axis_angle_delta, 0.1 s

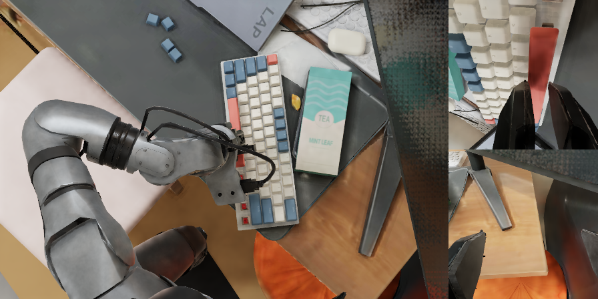R 230 -134 96, 92 19 -33, 20 -98 -2, 80. L 240 199 47, 41 8 -91, -82 46 -33, 16. Camera 125 65 878, 11 15 -98, 82 -57 0

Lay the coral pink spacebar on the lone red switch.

right position: 0.0 0.0 0.0
left position: 0.1 -0.1 -0.1; rotation: -0.53 -0.74 -0.41 0.6; gripper: 0.9
